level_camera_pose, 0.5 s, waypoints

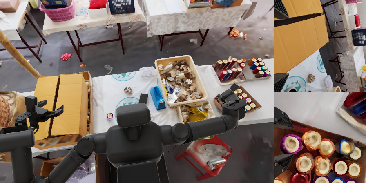R 698 1255 607, 35 89 29, 64 0 -76, 59. L -498 864 415, 22 59 77, 96 2 -28, 108. Camera 1288, -2 87 49, 100 2 0
R675814402535589529564500424059 L376716354522559577596502472108

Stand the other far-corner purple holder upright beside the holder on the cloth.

R675816402535589529564500424059
